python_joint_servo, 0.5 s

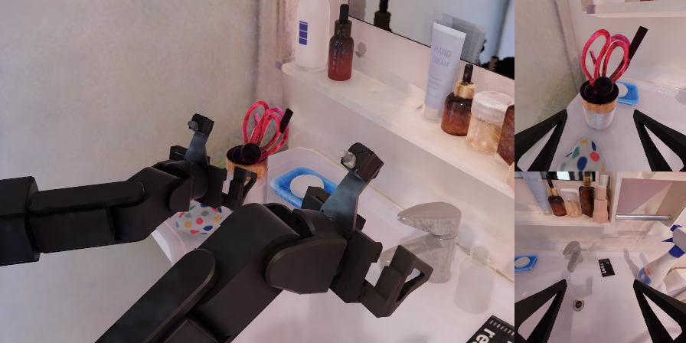R joints -2 6 -3 -119 -5 -1 55, 443 -239 233, 92 -3 -39, -2 -100 3, 99. L joints 7 0 -25 86 0 47 -19, 488 172 105, 89 36 -27, 38 -93 1, 97. Camera 52 -587 636, 47 71 -52, 84 -55 0
right.servo_j([-0.042, 0.104, -0.047, -2.073, -0.085, -0.009, 0.952])
right.gripper.move(0.099)
left.servo_j([0.129, 0.003, -0.433, 1.500, 0.008, 0.817, -0.336])
left.gripper.move(0.097)

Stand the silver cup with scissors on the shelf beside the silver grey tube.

right.servo_j([-0.047, 0.103, -0.045, -2.075, -0.083, -0.010, 0.959])
left.servo_j([0.120, 0.013, -0.438, 1.452, 0.030, 0.845, -0.286])
left.gripper.move(0.098)
